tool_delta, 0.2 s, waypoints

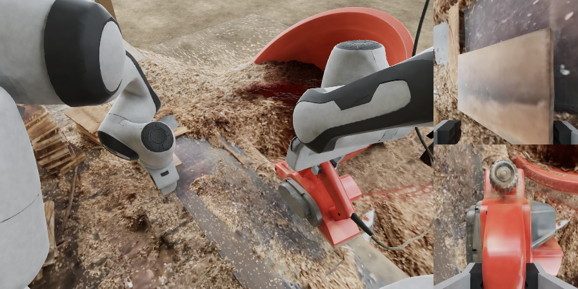R 235 500 407, 3 100 -9, 93 0 37, 31. L -214 658 548, -26 86 43, 44 51 -74, 78. Camera 725, -2 72 69, 100 3 0

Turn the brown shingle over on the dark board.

R510504472500508499469 L502465465515500499499
